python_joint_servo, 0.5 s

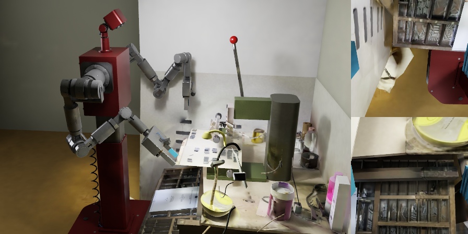R joints 89 -103 49 116 -38 -84 -148, 357 -241 73, 72 -3 -70, -5 -100 -2, 74. L joints -123 -78 110 -115 -34 139 -39, 368 385 120, -1 -1 -100, 1 -100 1, 74. Camera 522 -1776 837, -10 93 -34, 99 10 0
right.servo_j([1.553, -1.803, 0.851, 2.018, -0.667, -1.469, -2.591])
right.gripper.move(0.074)
left.servo_j([-2.139, -1.358, 1.927, -2.008, -0.587, 2.420, -0.673])
left.gripper.move(0.074)

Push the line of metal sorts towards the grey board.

right.servo_j([1.985, -1.908, 0.773, 1.618, -0.326, -1.701, -2.316])
